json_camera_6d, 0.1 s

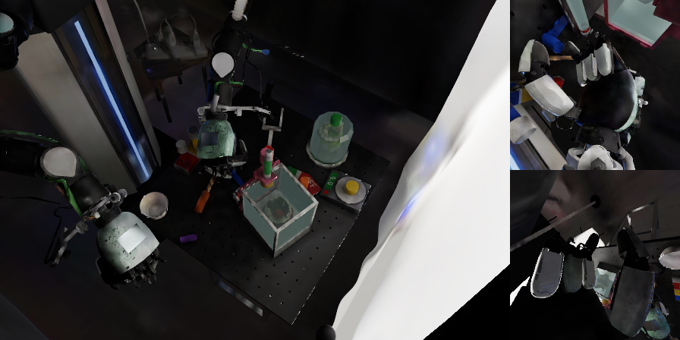R -245 189 792, 14 35 93, -74 -58 33, 32, tips 40 103 69, 45 44 74, 24 75 5, 38 75 -8, 53 71 -22. L -59 -11 1003, -3 50 87, -19 85 -49, 36, tips 21 -104 76, 22 -42 78, 16 -73 12, 32 -74 0, 49 -73 -10. Camera 902, 0 -50 -87
{"right": {"position": [-0.245, 0.189, 0.792], "rotation": [-0.656, 0.733, -0.180, -0.742, -0.583, 0.332], "gripper": 0.032, "thumb": [0.040, 0.103, 0.069], "index": [0.045, 0.044, 0.074], "middle": [0.024, 0.075, 0.005], "ring": [0.038, 0.075, -0.008], "little": [0.053, 0.071, -0.022]}, "left": {"position": [-0.059, -0.011, 1.003], "rotation": [0.982, 0.178, -0.064, -0.186, 0.850, -0.493], "gripper": 0.036, "thumb": [0.021, -0.104, 0.076], "index": [0.022, -0.042, 0.078], "middle": [0.016, -0.073, 0.012], "ring": [0.032, -0.074, 0.000], "little": [0.049, -0.073, -0.010]}}

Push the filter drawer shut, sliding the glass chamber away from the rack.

{"right": {"position": [-0.244, 0.189, 0.792], "rotation": [-0.656, 0.733, -0.179, -0.742, -0.583, 0.331], "gripper": 0.037, "thumb": [0.040, 0.102, 0.069], "index": [0.045, 0.045, 0.074], "middle": [0.024, 0.075, 0.005], "ring": [0.038, 0.075, -0.008], "little": [0.053, 0.071, -0.022]}, "left": {"position": [-0.059, -0.007, 1.009], "rotation": [0.981, 0.182, -0.068, -0.192, 0.850, -0.490], "gripper": 0.041, "thumb": [0.021, -0.103, 0.076], "index": [0.022, -0.042, 0.077], "middle": [0.016, -0.073, 0.012], "ring": [0.032, -0.074, 0.000], "little": [0.049, -0.073, -0.010]}}
